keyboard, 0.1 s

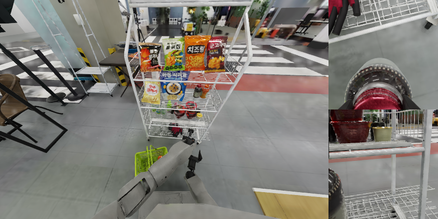R 270 859 307, 35 -13 93, 94 1 -35, 89. L 213 816 377, 18 84 51, 94 1 -34, 38. Base. Camera 346, 0 73 68, 100 0 0

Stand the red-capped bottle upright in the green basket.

R> d2 r15 w2 j1 L> a4 r5 w2 x38
